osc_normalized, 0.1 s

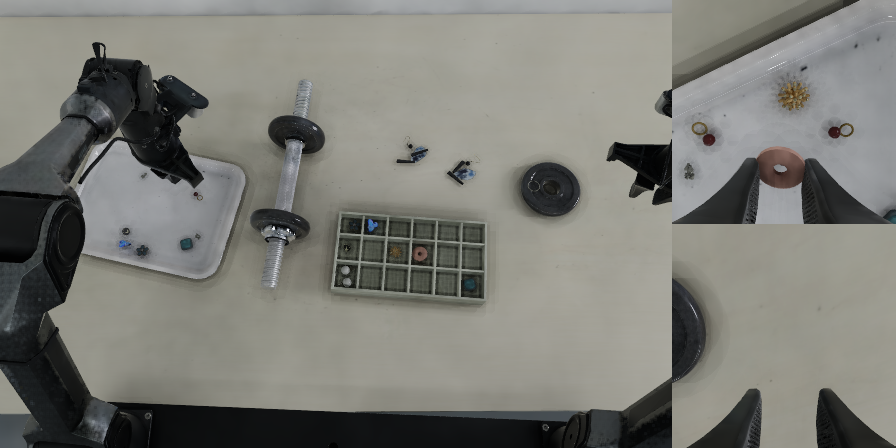R 347 -423 106, 3 -1 -100, -33 -94 0, 26. L 390 275 61, -1 0 -100, -63 -78 1, 20. Camera 0 2 855, 36 2 -93, 3 -100 -1

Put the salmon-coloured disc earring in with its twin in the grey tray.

[0.000, 0.000, 0.000, 0.000, 0.000, 0.000, 0.49, -0.012, -0.044, 0.060, -0.003, -0.011, -0.010, 0.70]
